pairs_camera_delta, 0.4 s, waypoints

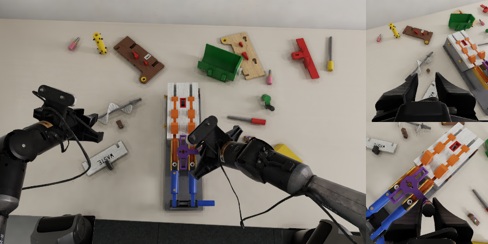R 55 71 738, -36 1 93, 70 -65 28, 16. L -230 -15 679, 26 -29 92, 93 34 -15, 31. Camera 840, -1 -38 -93

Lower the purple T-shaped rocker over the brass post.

R: position x=+0 y=+2 z=+5 rotation rx=-0.3 ry=+0.4 rz=-0.1 grip=-15 | L: position x=+0 y=+0 z=+0 grip=+1
